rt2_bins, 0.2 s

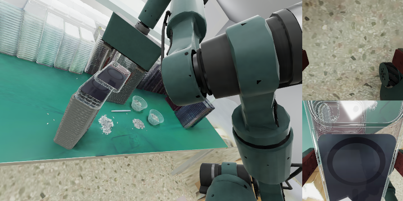R 655 -367 343, 1 0 -100, -87 -49 -1, 75. L 363 412 -340, 24 1 -97, -2 -100 -1, 86. Base. Head -60 52. Camera 416 -31 551, 25 -85 -47, -66 -50 56

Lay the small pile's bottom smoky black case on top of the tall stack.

0 135 144 115 128 129 130 153 128 128 128 128 128 128 0 128 128 128 128 128
